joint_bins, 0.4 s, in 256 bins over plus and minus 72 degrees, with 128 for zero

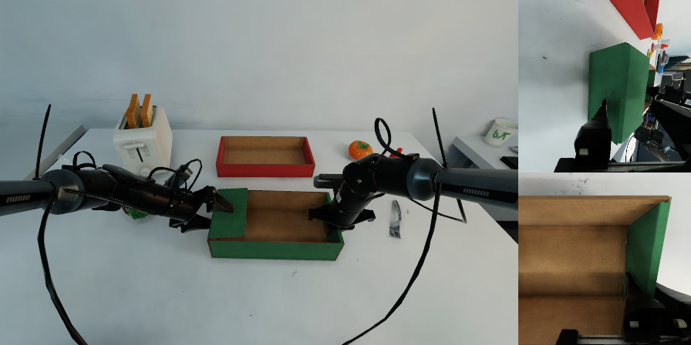R joints 25 101 -62 -4 48 27, 316 -163 44, 13 -1 -99, -2 -100 0, 8. L joints -4 95 -49 -67 48 33, 319 115 94, 22 -71 -67, 4 -68 73, 72. Camera 15 32 512, 73 -2 -68, -1 -100 2

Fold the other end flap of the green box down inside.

128 128 128 128 128 127 0 134 131 130 127 132 135 109
